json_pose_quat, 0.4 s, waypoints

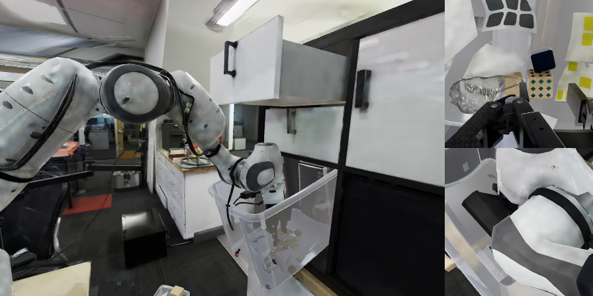R 747 9 106, 23 -3 -97, 97 7 22, 44. Camera 235 -459 521, 48 86 -15, 87 -49 2
{"arm": {"position": [0.747, 0.009, 0.106], "rotation": [0.095, 0.679, 0.725, 0.065], "gripper": 0.044}}

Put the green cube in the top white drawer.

{"arm": {"position": [0.757, 0.001, 0.069], "rotation": [0.064, 0.673, 0.736, 0.031], "gripper": 0.043}}
